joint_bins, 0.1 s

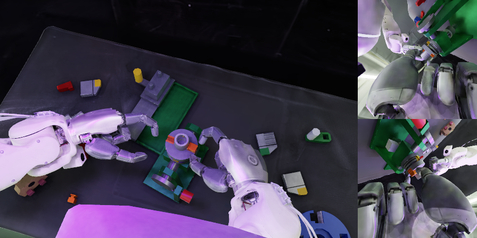R joints 4 -14 65 124 -131 29 -31, 387 9 171, 21 69 -70, -95 30 1, 29, tips -45 -74 199, -41 -109 199, -21 -75 99, -2 -79 92, 15 -87 82. L joints 46 -70 18 104 -72 -4 23, 370 119 176, -15 -88 -44, 99 -17 -1, 42, tips -49 72 199, -49 125 200, -20 75 102, 0 77 96, 19 83 84. Camera 187 3 796, 38 9 -92, 24 -97 0

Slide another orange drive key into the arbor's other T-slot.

128 128 128 128 128 128 128 85 128 128 128 128 128 128 128 128 128 128 128 128 128 128 128 128 123 128 131 127 128 126 108 128 128 128 128 128 128 128 128 128 128 128 128 128 128 128
